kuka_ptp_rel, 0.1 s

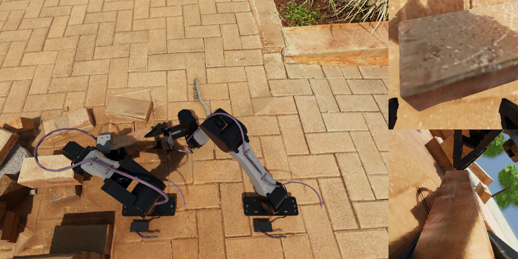R joints 45 145 74 65 -64 -62, 261 243 63, -33 94 -5, 51 22 83, 51. L joints 58 69 36 -42 30 48, 187 372 89, 54 -8 -84, 7 -99 14, 88. Camera -170 34 966, 47 2 -88, 0 -100 -2

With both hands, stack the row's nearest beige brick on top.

R: PTP_REL {A1 -0.04, A2 0.02, A3 0.33, A4 -0.42, A5 -0.01, A6 0.96}
R: GRIP(11.0)
L: PTP_REL {A1 -1.73, A2 -4.32, A3 -1.37, A4 0.72, A5 -1.94, A6 -4.15}
L: GRIP(89.6)
